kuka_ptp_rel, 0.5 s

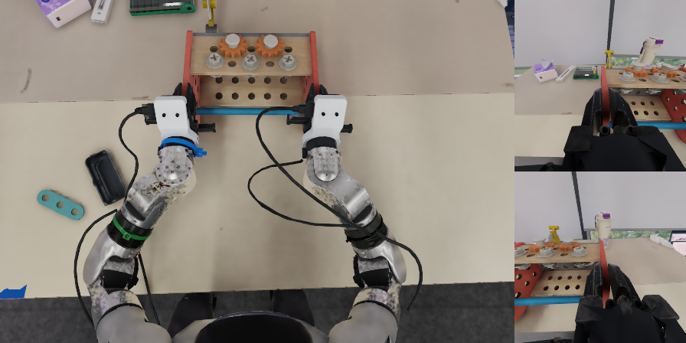R joints -43 -31 15 -14 53 42 -44, 430 -124 179, 98 -2 -18, -3 -100 -2, 11. L joints -46 33 -22 -10 -59 35 46, 435 107 178, 98 -2 -18, -2 -100 3, 11. Camera 103 -6 847, 26 -1 -97, -2 -100 1

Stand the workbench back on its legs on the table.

R: PTP_REL {A1 19.30, A2 -0.47, A3 8.02, A4 -6.58, A5 -21.33, A6 -26.79, A7 3.82}
R: GRIP(0.0)
L: PTP_REL {A1 18.36, A2 -0.04, A3 -7.54, A4 -6.58, A5 22.67, A6 -25.00, A7 -3.11}
L: GRIP(0.0)
